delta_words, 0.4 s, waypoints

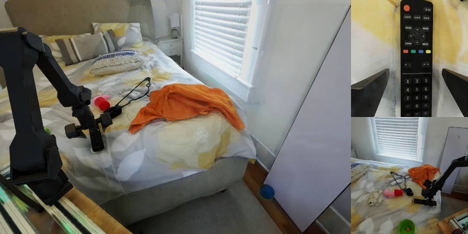R -424 502 610, -15 94 29, 88 0 47, 78. Camera 535, -5 58 81, 100 8 0

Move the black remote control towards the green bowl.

R down 6 away 2 tipaway 0 close 9
